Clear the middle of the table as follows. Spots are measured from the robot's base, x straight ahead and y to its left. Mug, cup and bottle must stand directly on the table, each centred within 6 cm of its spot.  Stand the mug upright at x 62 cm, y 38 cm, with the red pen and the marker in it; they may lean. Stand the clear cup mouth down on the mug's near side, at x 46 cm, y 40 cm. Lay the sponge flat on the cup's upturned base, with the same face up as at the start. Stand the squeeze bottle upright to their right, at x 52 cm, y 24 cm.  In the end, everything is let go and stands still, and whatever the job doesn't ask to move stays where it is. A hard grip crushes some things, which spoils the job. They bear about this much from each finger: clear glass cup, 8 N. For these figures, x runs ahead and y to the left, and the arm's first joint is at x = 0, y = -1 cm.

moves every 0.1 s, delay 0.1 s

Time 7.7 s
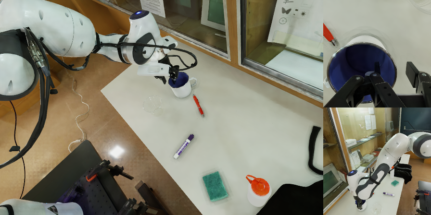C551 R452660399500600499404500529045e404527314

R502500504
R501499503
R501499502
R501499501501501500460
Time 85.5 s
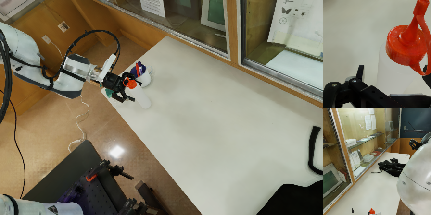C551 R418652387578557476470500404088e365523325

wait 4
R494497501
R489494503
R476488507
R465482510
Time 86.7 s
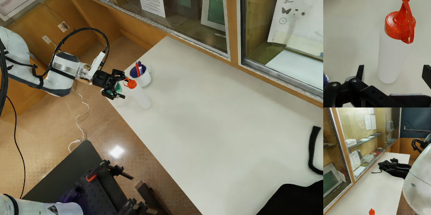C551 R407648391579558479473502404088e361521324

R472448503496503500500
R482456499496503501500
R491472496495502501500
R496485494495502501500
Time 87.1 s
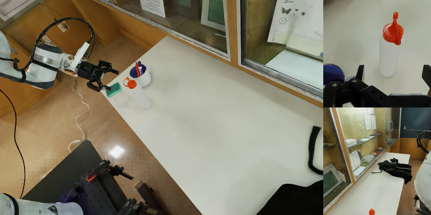C551 R397634395579557480472504404088e357515320

R497493492495502501500
R496496491495502501500
R496496491495502501500
R496496492495502501500
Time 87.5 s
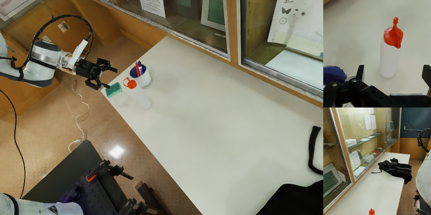C551 R396631395579557479472504404088e357514319

R496496494496501501500
R497496498
R498496500
R500497501
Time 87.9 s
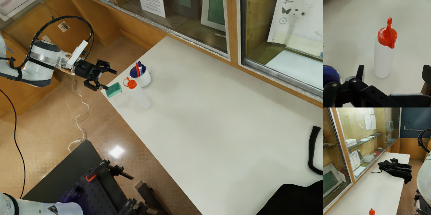C551 R395630393578557476471500404088e357514319

R501498502
R502500501
hold
hold
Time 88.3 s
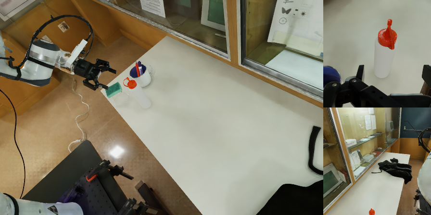C551 R395629393578557476471500404088e357514318

hold
hold
hold
hold
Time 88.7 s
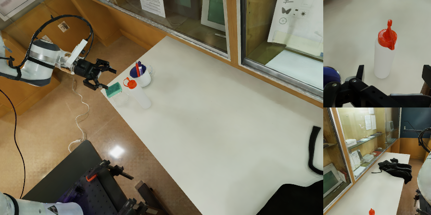C551 R396629393579557476471500404088e357514318

hold
hold
hold
hold
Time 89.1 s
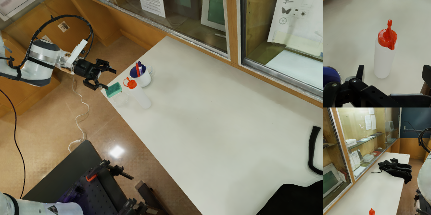C551 R395629393579557476471500404088e357514318

hold
hold
hold
hold
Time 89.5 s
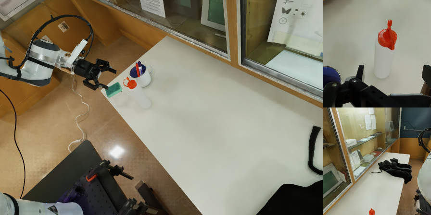C551 R396629393579557476471500404088e357514318

done
